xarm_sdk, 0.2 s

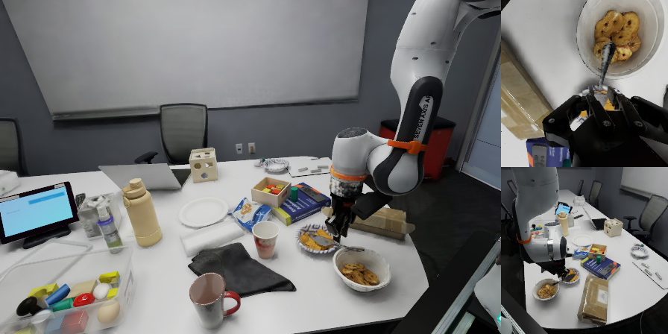R 385 42 86, 1 -2 -100, -2 100 -2, 32. Camera 18 590 630, 77 -48 -42, -56 -83 -7
arm.set_servo_cartesian([384.8, 41.7, 86.0, -179.1, 0.5, -178.8])
arm.set_gripper_position(307)

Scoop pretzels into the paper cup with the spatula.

arm.set_servo_cartesian([387.7, 44.5, 68.7, -179.8, 0.7, -178.8])
arm.set_gripper_position(308)
